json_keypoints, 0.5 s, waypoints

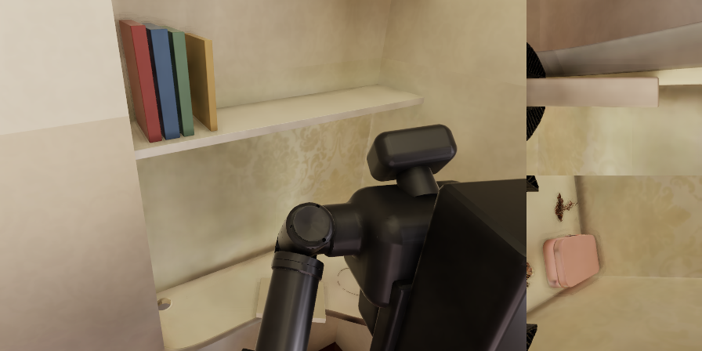R 262 -225 192, 95 13 -28, 13 -99 -2, 105. L 224 183 14, 96 -28 -2, 2 0 100, 20. Camera -509 377 914, 87 -12 -48, -14 -99 0
{"right": {"points": [148.1, -241.0, 225.8, 253.8, -162.9, 193.0, 270.4, -287.0, 190.2]}, "left": {"points": [109.0, 217.2, 15.9, 224.3, 183.0, 34.0, 223.7, 183.1, -6.0]}}

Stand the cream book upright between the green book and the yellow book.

{"left": {"points": [200.0, 248.9, 233.2, 285.2, 165.4, 216.7, 285.7, 172.1, 197.8]}}
